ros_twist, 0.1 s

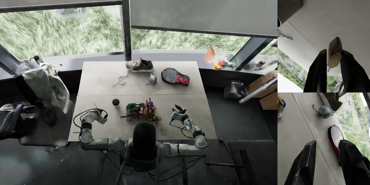R 303 -218 194, 81 48 -34, 54 -38 75, 30. L 255 343 105, 52 -1 -85, -66 63 -41, 16. Camera -92 37 1154, 46 1 -89, 7 -100 2

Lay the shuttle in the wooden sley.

right_twist: {linear: {x: -0.013, y: 0.089, z: 0.045}, angular: {x: -0.33, y: -0.27, z: 0.61}}
right_gripper: {position: 0.030}
left_twist: {linear: {x: 0.002, y: -0.082, z: 0.082}, angular: {x: -0.64, y: -0.30, z: -0.11}}
left_gripper: {position: 0.000}
